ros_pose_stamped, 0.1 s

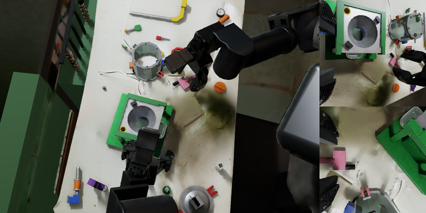R 329 -236 32, 17 20 -97, 75 -66 -1, 59. L 372 34 142, 0 -57 -82, -100 0 0, 65. Camera 304 198 1105, 8 -29 -96, -97 -26 0
right_pose: {position: {x: 0.3287, y: -0.2363, z: 0.0319}, orientation: {x: -0.903, y: -0.409, z: -0.118, w: 0.057}}
right_gripper: {position: 0.0589}
left_pose: {position: {x: 0.3723, y: 0.0339, z: 0.1420}, orientation: {x: 0.675, y: -0.675, z: 0.211, w: 0.210}}
left_gripper: {position: 0.0651}

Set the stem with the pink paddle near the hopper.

right_pose: {position: {x: 0.3286, y: -0.2369, z: 0.0242}, orientation: {x: -0.904, y: -0.407, z: -0.116, w: 0.057}}
right_gripper: {position: 0.0594}
left_pose: {position: {x: 0.3724, y: 0.0341, z: 0.1419}, orientation: {x: 0.675, y: -0.674, z: 0.211, w: 0.210}}
left_gripper: {position: 0.0655}
